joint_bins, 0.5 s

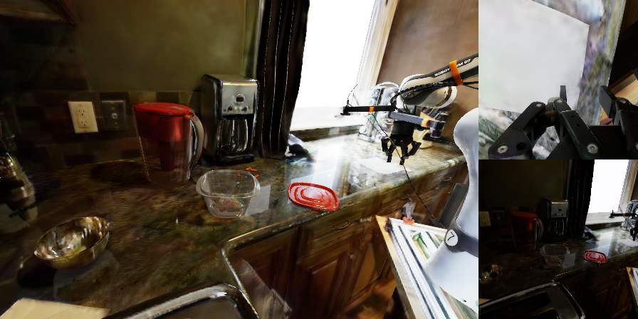R joints 25 -44 -106 -120 -44 113 -106, 509 25 49, -20 -2 -98, -65 -74 15, 45. Camera -506 374 366, 87 31 -37, 35 -94 4

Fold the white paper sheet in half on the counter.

132 122 122 128 121 131 129 77
